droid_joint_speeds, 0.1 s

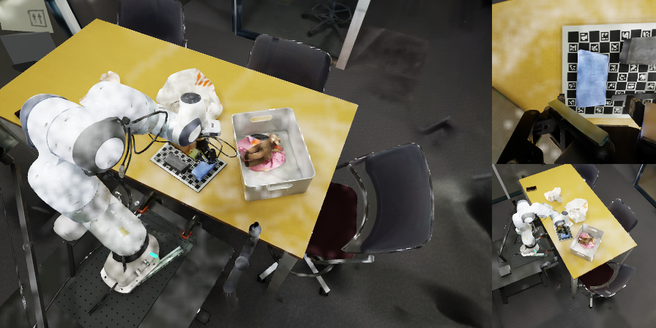R joints -7 -3 8 -150 -4 147 11, 429 4 106, -2 -2 -100, 13 99 -2, 80. Camera -62 -489 1123, 47 26 -84, 52 -86 2

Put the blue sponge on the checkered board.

[0.02, -0.39, -0.03, 0.20, 0.06, -0.58, -0.05, 0.03]
